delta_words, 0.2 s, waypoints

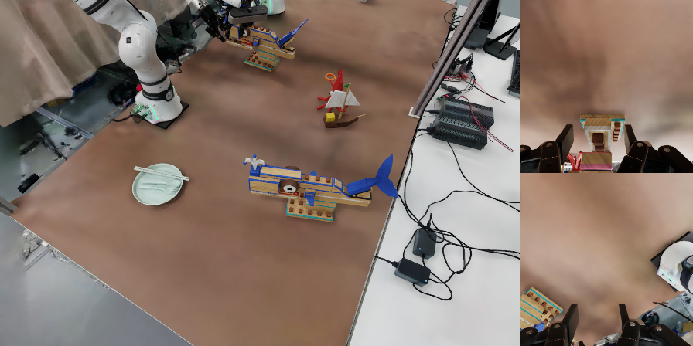R -96 545 979, -21 95 25, -91 -10 -40, 48. L -184 819 1441, 64 69 -34, 48 -1 88, 59. Camera 901, -1 82 57, 100 1 0

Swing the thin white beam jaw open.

R right 0 tipaway 0 open 1 L right 2 down 12 near 4 tipleft 2 open 1
